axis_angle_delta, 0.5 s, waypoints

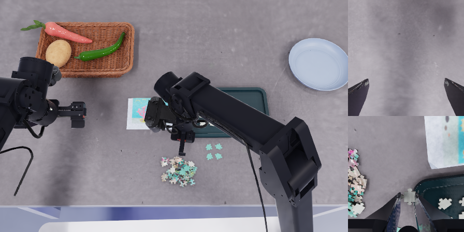R 308 -49 40, -1 3 -100, 99 -17 -2, 16. L 312 264 139, 24 0 -97, -1 -100 0, 87. Camera -4 -3 848, 41 -2 -91, -3 -100 1

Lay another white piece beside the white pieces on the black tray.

right position: 6.7 -2.1 -0.5; rotation: -0.52 -0.03 0.86 4.1; gripper: 1.5
left position: 0.0 0.0 0.0; rotation: 0.96 -0.26 0.13 0.1; gripper: 8.8
